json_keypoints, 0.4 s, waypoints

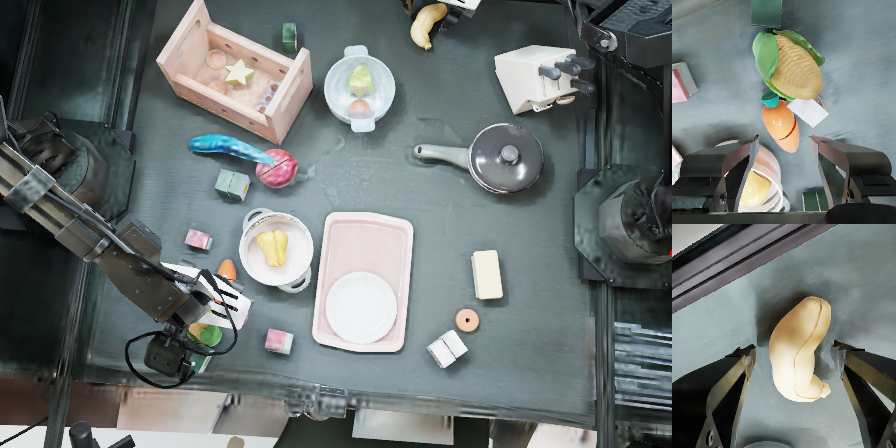R 354 -109 20, 0 0 -100, -42 -91 0, 56. L -157 194 59, 14 -3 -99, 29 96 1, 47. Camera -229 14 939, 21 1 -98, 8 -100 1
{"right": {"points": [353.5, -109.0, 139.7, 369.8, -74.8, 19.6, 337.5, -144.0, 19.8]}, "left": {"points": [-173.8, 197.6, 177.7, -147.0, 226.2, 59.4, -166.5, 161.9, 58.6]}}

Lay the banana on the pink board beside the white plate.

{"right": {"points": [350.7, -107.7, 138.6, 366.4, -74.1, 18.4, 334.7, -142.8, 18.9]}, "left": {"points": [-173.6, 196.3, 178.1, -147.3, 223.7, 59.8, -165.9, 161.5, 59.0]}}
